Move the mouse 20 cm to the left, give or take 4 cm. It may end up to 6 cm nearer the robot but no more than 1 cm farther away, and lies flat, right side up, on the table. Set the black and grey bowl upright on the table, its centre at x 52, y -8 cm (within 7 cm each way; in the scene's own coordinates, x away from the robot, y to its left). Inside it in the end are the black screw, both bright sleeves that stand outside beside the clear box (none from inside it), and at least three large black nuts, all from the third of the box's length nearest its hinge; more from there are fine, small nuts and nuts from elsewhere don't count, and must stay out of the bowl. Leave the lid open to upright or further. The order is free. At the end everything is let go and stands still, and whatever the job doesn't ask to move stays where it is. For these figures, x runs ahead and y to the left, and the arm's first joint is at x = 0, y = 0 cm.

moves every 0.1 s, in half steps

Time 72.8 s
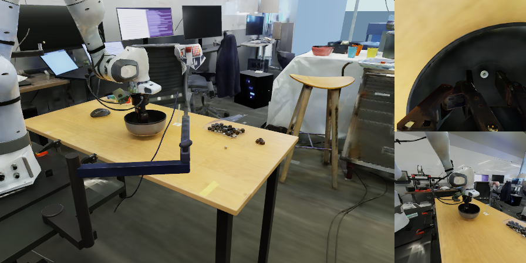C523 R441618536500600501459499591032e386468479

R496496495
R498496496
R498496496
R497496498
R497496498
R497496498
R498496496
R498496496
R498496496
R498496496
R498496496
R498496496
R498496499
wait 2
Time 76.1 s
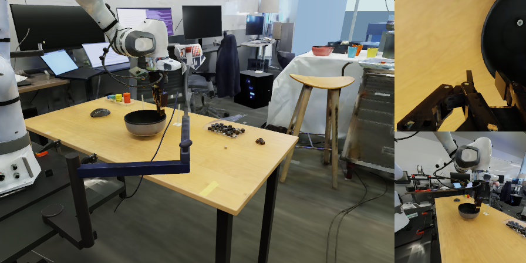C523 R465594524502600499460501592032e381463469

R587526494
R592528494
R595528493
R603530491
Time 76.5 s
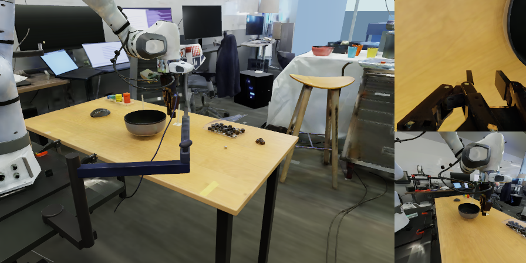C523 R476595520502600499460502592032e388466470

R589528495
R593530492
R596530491505498503500
R604530489505498503500
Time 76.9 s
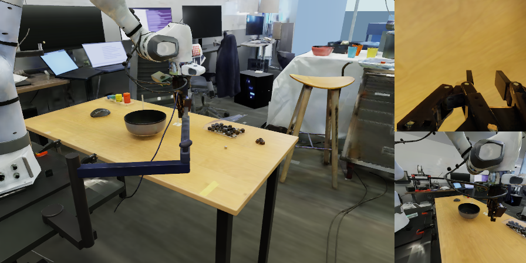C523 R487597516502600498460502592032e394470472

R589530495505498503500
R593532492504498505500
R597534492506496506500
R606534490507496504500
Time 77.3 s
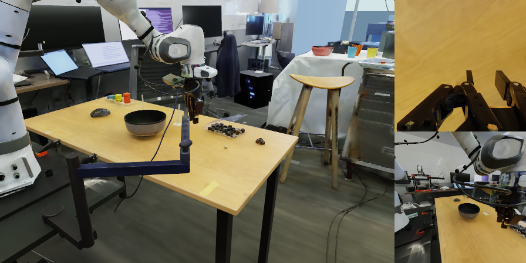C523 R498598512502600498460503592032e401475473

R586532495507496504500
R590534493507498504500
R593534492507498504500
R591532496507498504500
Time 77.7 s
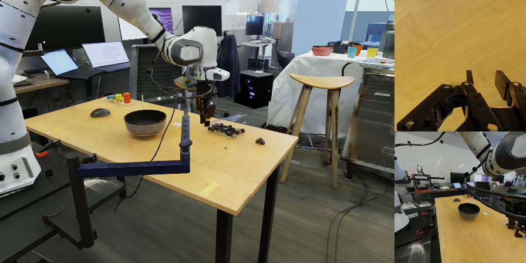C523 R509600508501600497461503592032e408480473

R598536491507496504500
R598542491507496504500
R586540495508496502500
R577550499508496502500
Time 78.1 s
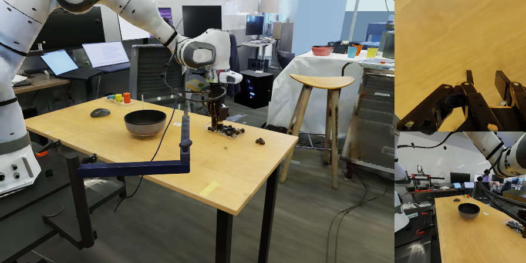C523 R520602504501600497460503592032e414487473

R565554504508496502500
R557554506508496502500
R546548509508496502500
R536546510508498502500
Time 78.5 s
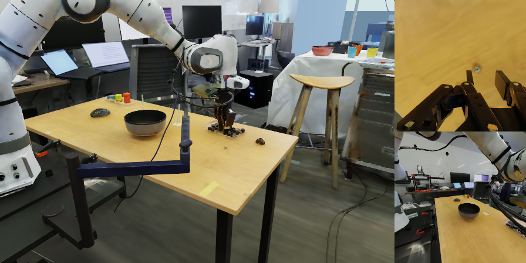C523 R526606503501600497460504592032e419493473

R526544511510498503500
R521542512510498503500
R519542511510496503500
R517542510508496502500
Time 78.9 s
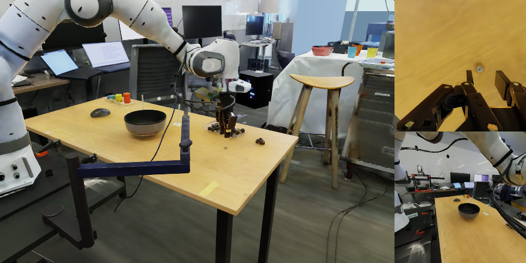C523 R527609503501600497460503592032e420496474

R517542510508496502500
R516540512508498502500
R518536513508498502500
R516530512509498501500
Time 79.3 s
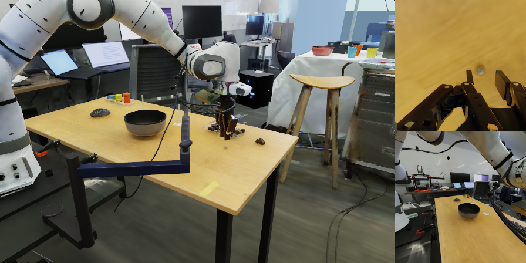C523 R527611503500600496460503592032e421497474

R516526512509498501500
R514524511509498501500
R514522511509498501500
R514524511509498501500
R514524511509498501500
R514524511509498501500
R514524511509498501500
R514524511509498501500
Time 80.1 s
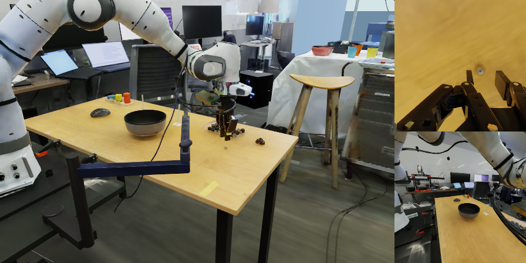C523 R527612503500600497460503592032e422498474

R515522509509498501500
R514516508507498500500
R510510506
R507502509
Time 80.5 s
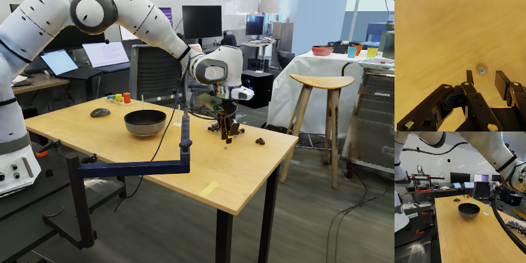C523 R529615503499600500460500592032e423501474

R504500509
R502498508
R501498505
R501500505
R501500505
R501500505
R501500505
R501500505
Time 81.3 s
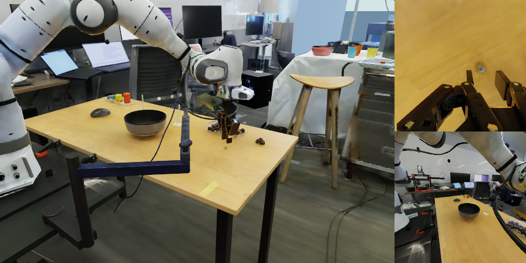C523 R529614504500600500460500591032e423501474

R500500504
hold
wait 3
R498514499
R500524500
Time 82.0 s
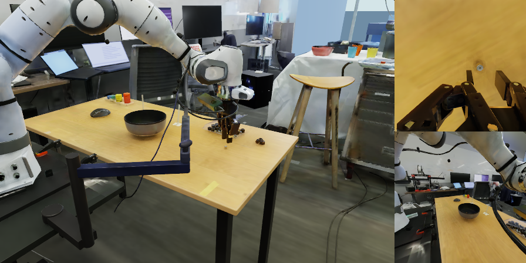C523 R529615504500600501459499591032e423501474

R498526499
R500528500
R500526500
R502522501
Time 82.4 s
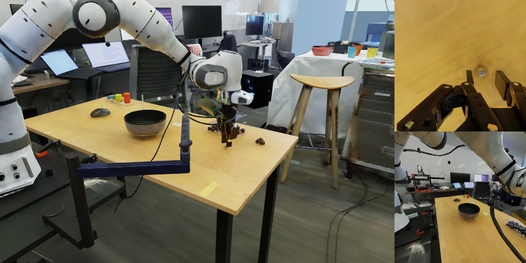C523 R529619504500600501459499591032e424503474

R502518501
R502516501
R503516502
R504516500
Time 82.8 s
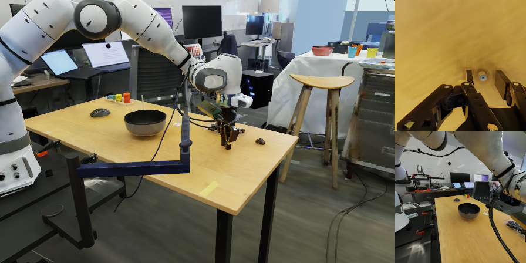C523 R529622504500600501459499591032e425504474

R504512500
R504508500
R503504502
R503504502500500500468
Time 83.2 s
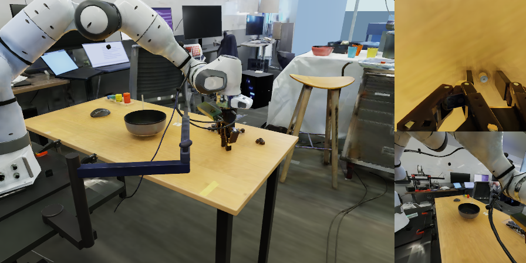C523 R529623504500600501459499591031e425505474

R503504502500500500468
R502504501500500500471
R501506503499500502480
R499506502499498502489
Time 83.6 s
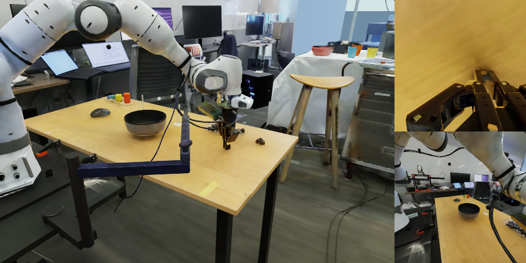C523 R529622504500600501459499591009e425505474

R498506503499498502491
R499506502499500502491
R499506502499500502491
R499506502
R499506502
R497506501
R497506501
R497506501
R497506501
R497506501
R497506501
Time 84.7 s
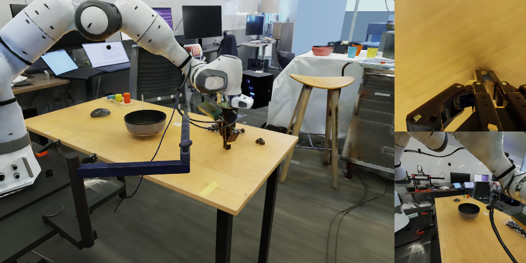C523 R530622504500600501459499591009e425505474

R497506501
R497506501
R497506501
R497506501
